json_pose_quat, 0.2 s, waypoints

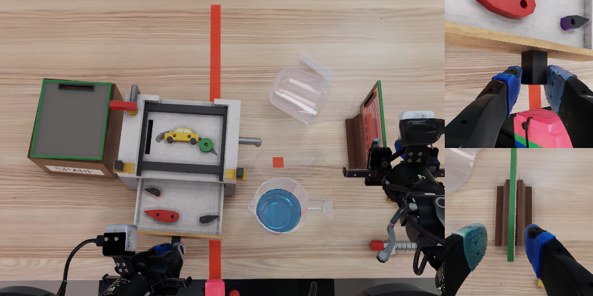R 280 -270 145, 71 -1 -70, -1 -100 1, 28. L 129 61 77, 62 -48 -62, -6 -82 57, 18. Camera 44 -13 896, 29 0 -96, -1 -100 0
{"right": {"position": [0.280, -0.270, 0.145], "rotation": [0.005, 0.923, -0.003, 0.385], "gripper": 0.028}, "left": {"position": [0.129, 0.061, 0.077], "rotation": [0.292, 0.898, 0.071, 0.320], "gripper": 0.018}}

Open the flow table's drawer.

{"right": {"rotation": [0.005, 0.923, -0.002, 0.385]}, "left": {"position": [0.118, 0.063, 0.076], "rotation": [0.295, 0.899, 0.070, 0.316], "gripper": 0.010}}
